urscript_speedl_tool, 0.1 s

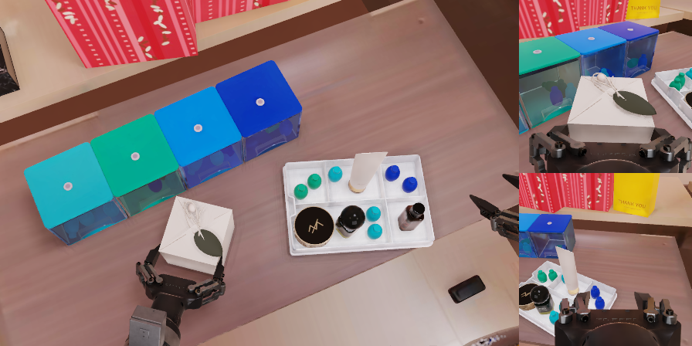R 357 844 300, -42 61 67, 85 1 52, 63. L -114 974 237, 19 54 82, 97 0 -23, 103. Camera 1044, 0 93 36, 100 0 0

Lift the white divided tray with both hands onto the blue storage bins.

speedl(in_tool([-0.067, -0.023, 0.042, -0.23, -0.29, 0.21]), a=5) # right
rq_move(200) # right
speedl(in_tool([0.004, 0.004, -0.112, 0.00, 0.00, 0.00]), a=5) # left
rq_move(0) # left
